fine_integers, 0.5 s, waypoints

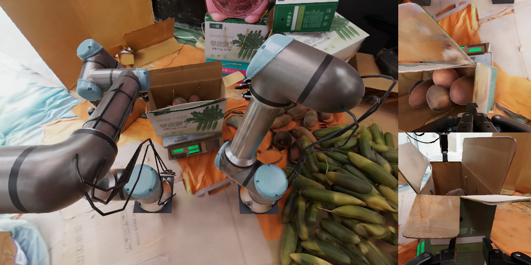R 458 -154 320, 3 90 -44, 100 -3 0, 40. L 379 266 379, 7 -38 -92, -17 91 -38, 0. Camera -198 5 1128, 47 3 -88, 1 -100 -2
45804,-15360,31996,-15602,-15210,-9769,3955,37855,26556,37932,-2742,30346,-6075,0

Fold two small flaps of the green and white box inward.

45375,-12789,40163,-16457,-16023,-8956,4039,37769,26731,37835,-2780,30408,-5992,16
